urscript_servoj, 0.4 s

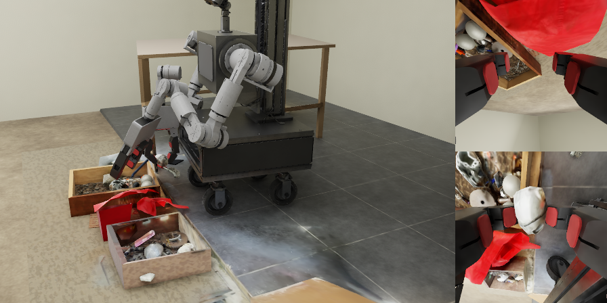R joints 120 -101 38 105 22 -123 -33, 367 -157 168, 6 10 -99, -99 -14 -7, 34. L joints -116 -94 160 -106 -5 94 142, 567 46 230, 41 -29 -87, 63 78 4, 106. Torso joints 11. Base. Camera 651 1839 949, -29 -90 -34, -95 30 0
servoj([2.0986, -1.7681, 0.6568, 1.8250, 0.3775, -2.1461, -0.5832]) # right
rq_move(173) # right
servoj([-2.0252, -1.6391, 2.7873, -1.8537, -0.0941, 1.6428, 2.4814]) # left
rq_move(0) # left
set_torso([0.011])
set_base([0.000, 0.000, 0.0000])

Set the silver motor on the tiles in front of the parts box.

rq_move(196) # right
set_base([-0.011, 0.002, 0.0395])
